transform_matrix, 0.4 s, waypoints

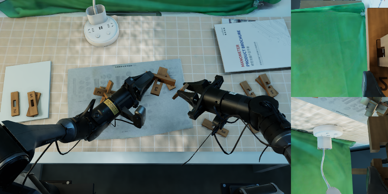R 277 -107 191, 48 70 -52, -80 59 6, 25. L 314 -4 187, 69 -72 -6, -5 3 -100, 24. Camera -21 -4 855, 38 1 -92, 2 -100 0
right matrix: -0.348 -0.804 0.483 0.277 -0.391 0.592 0.705 -0.107 -0.852 0.056 -0.520 0.191; gripper: 0.025
left matrix: -0.721 -0.049 0.691 0.314 -0.692 0.035 -0.721 -0.004 0.011 -0.998 -0.059 0.187; gripper: 0.024

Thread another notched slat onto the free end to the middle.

right matrix: -0.344 -0.800 0.491 0.279 -0.387 0.597 0.702 -0.107 -0.855 0.052 -0.516 0.191; gripper: 0.000
left matrix: -0.715 -0.047 0.698 0.313 -0.699 0.032 -0.714 -0.003 0.012 -0.998 -0.056 0.187; gripper: 0.000
